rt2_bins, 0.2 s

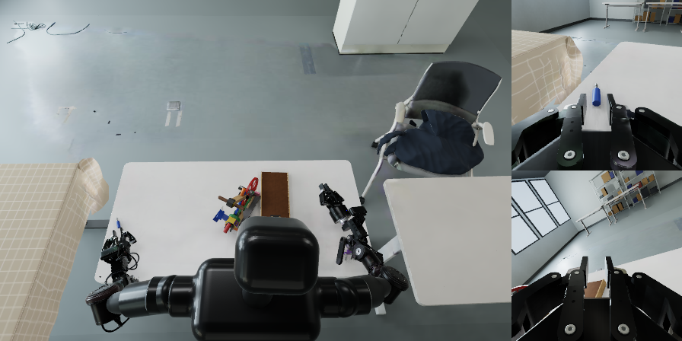R 496 -297 170, 93 37 0, 32 -80 -50, 24. L 324 606 36, 86 42 -29, 43 -90 -1, 28. Camera -134 13 1267, 54 -1 -84, 1 -100 2

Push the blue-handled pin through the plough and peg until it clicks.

0 128 128 128 128 128 128 189 130 129 127 130 123 128 170
